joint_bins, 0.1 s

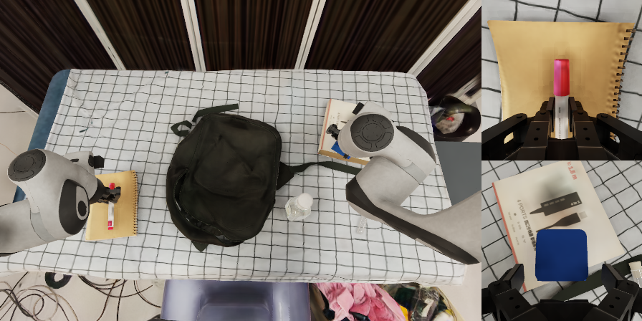R joints 138 -30 -142 -120 -72 152 39, 641 -301 112, 37 -23 -90, -53 -85 0, 85. L joints 18 15 1 -145 -2 162 -36, 439 402 44, 3 0 -100, 20 -98 0, 14. Camera 283 -15 835, 36 4 -93, 7 -100 -1

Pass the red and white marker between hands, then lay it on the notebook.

130 122 125 133 123 128 130 255 128 130 128 128 128 130 128 0
